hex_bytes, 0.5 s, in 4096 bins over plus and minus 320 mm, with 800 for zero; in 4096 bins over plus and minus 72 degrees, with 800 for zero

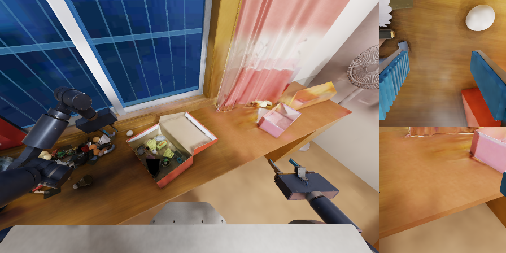R 423 524 229, -1 38 93, 100 -3 2, 91. L -470 586 445, 4 99 16, 86 -12 50, 48. Base. Camera 716, 1 77 64, 100 -1 0

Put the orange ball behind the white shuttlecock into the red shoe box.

80080080080080080001A9F249483F87F8E97767A1800800802
